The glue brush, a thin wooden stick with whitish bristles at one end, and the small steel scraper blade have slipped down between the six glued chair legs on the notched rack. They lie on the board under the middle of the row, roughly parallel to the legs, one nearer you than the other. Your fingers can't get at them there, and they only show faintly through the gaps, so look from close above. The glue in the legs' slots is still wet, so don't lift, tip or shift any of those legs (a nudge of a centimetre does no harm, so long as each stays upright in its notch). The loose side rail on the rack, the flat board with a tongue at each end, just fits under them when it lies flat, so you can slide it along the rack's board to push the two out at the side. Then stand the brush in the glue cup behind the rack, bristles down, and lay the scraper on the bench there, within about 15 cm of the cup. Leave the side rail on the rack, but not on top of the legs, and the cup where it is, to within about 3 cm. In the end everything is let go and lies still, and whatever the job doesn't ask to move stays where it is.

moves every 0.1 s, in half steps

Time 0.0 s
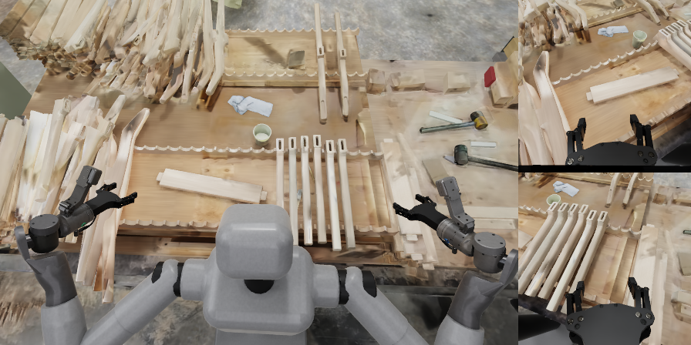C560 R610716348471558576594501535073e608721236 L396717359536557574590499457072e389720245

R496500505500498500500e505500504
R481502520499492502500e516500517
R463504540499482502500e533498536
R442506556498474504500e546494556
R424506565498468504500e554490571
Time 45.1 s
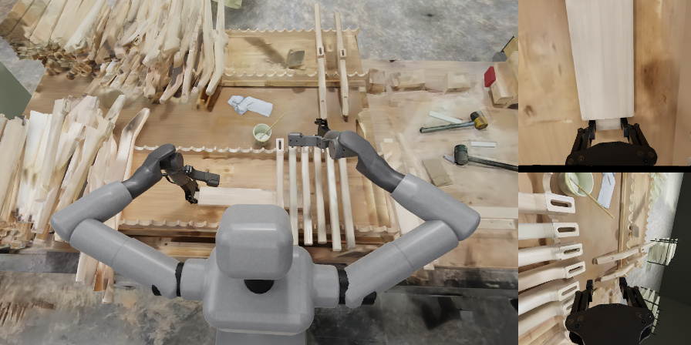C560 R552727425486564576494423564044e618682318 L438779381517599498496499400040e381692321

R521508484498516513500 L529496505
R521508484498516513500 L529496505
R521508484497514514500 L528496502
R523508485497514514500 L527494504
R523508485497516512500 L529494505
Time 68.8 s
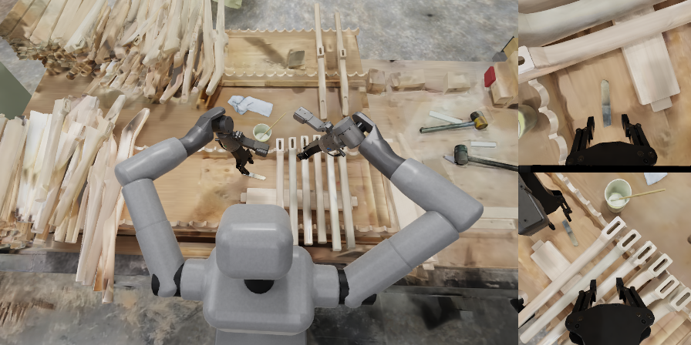C560 R538734403462587532565500576033e610667318 L492768406535593489470500405045e418685353

L538524490495504496500e522516513
L509504500
hold
hold
hold
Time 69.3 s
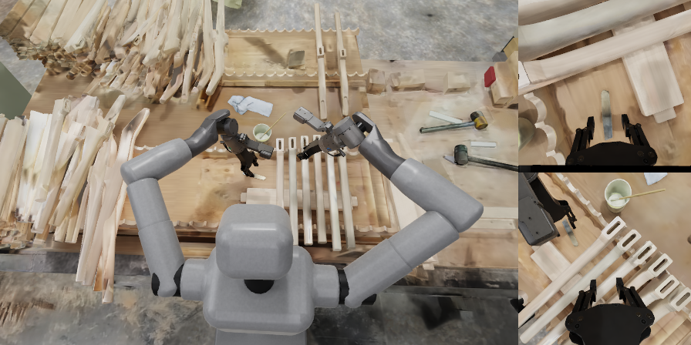C560 R538734403462587532565500576033e610667318 L495770405537592488469500405045e420687355

L502512501501500503481
L502524501501500503481
L503532499501500503487
L503534499
L504532497500502504500
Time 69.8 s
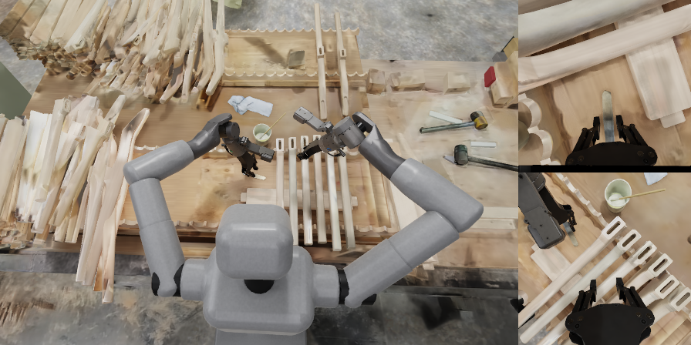C560 R538734403462587532565500576033e610667318 L496775406535593489469500405027e421689356

L504532497e517500506
L503522499
L497512501
L499506502
L502508501
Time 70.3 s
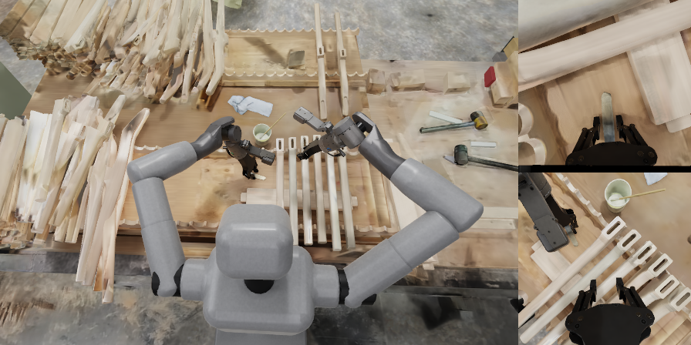C560 R538734403462587532565500576033e610667318 L496779405534593489469500405027e423690357

L500508500
L500506500
L501506498500500500473
L501506498499500502473
L499504497499500502483
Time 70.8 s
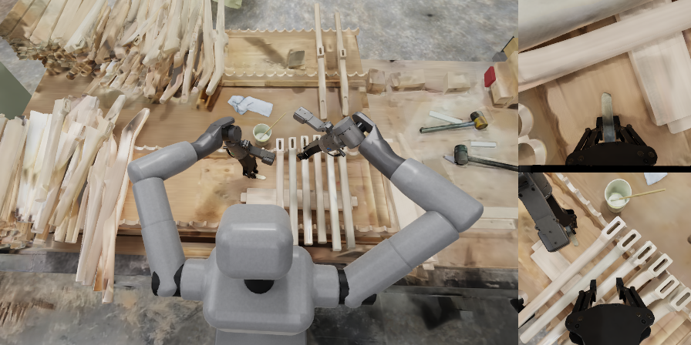C560 R538734403462587532565500576033e610667318 L496780406534593489469500405018e423690357

L499504497500500500483
L499504497500500500483
L499492497
L499482497
L498470499
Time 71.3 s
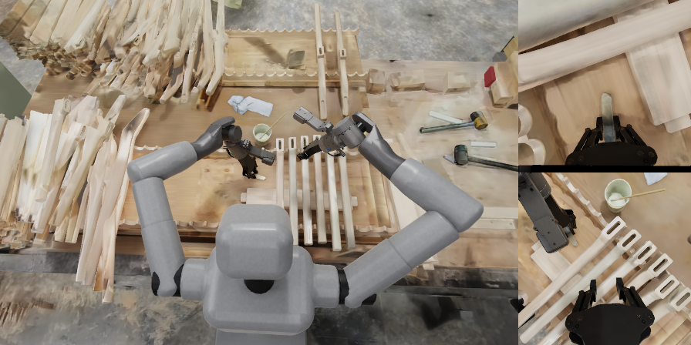C560 R538734403462587532565500576033e610667318 L496778405534593488468499405018e423689356

L501460503e504468493
L497446512500490496490e493466488
L489438522501480494490
L492458516501486494490
L501480507
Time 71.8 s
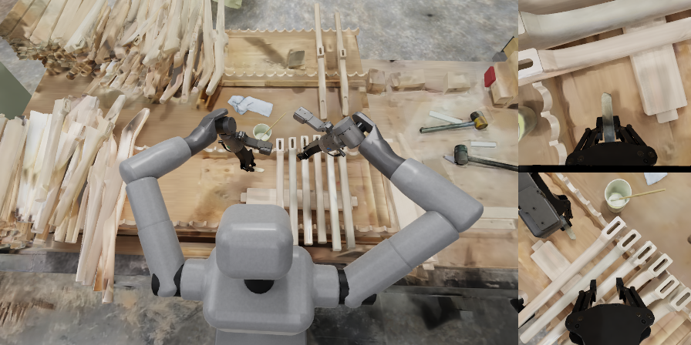C560 R538734403462587532565500576033e610667318 L494769407538592491477500403018e421684354

L503494499
L502494501
L502494501
L502494501
L502496501
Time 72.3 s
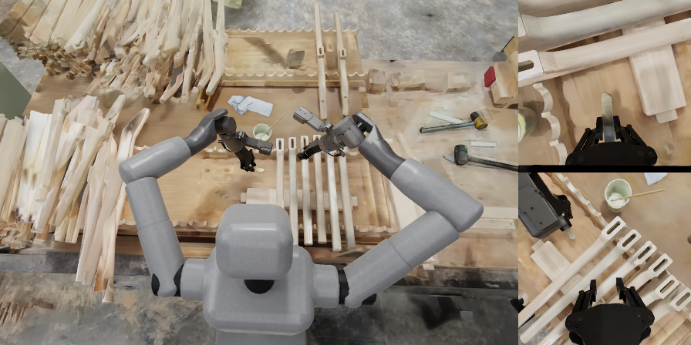C560 R538734403462587532565500576033e610667318 L494768407538592491477500403018e420684354

hold
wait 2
L489486519501484498490
L478472536500470496490
L470464548500462496490
L471462550500462496490
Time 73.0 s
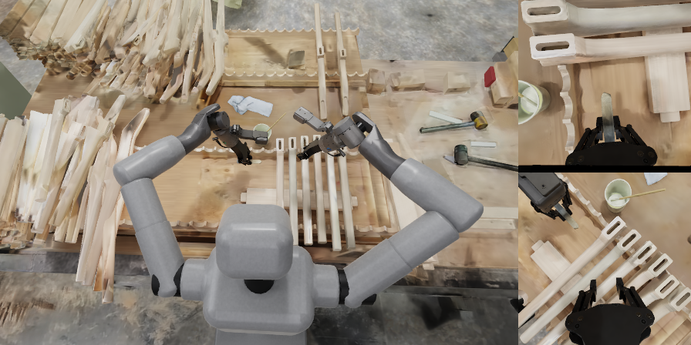C560 R538734403462587532565500576033e610667318 L491763414542591499497500400018e417683352

L469462550501462494490
L468462551503460495490
L474474541502468496490
L483482530502478496490
L486488524499482497490
